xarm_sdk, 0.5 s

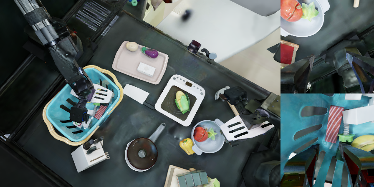R 100 -206 45, 2 24 -97, 28 -94 -22, 34. L -31 257 163, 8 29 -95, -79 60 11, 60. Camera 160 6 757, -23 -15 -96, -55 84 0
right.set_servo_cartesian([99.9, -205.7, 45.4, -167.1, -5.0, 15.3])
right.set_gripper_position(476)
left.set_servo_cartesian([-30.6, 256.9, 163.2, 173.4, 16.1, -128.8])
left.set_gripper_position(837)

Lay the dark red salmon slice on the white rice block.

right.set_servo_cartesian([100.4, -206.7, 31.3, -167.2, -5.0, 15.5])
right.set_gripper_position(463)
left.set_gripper_position(850)
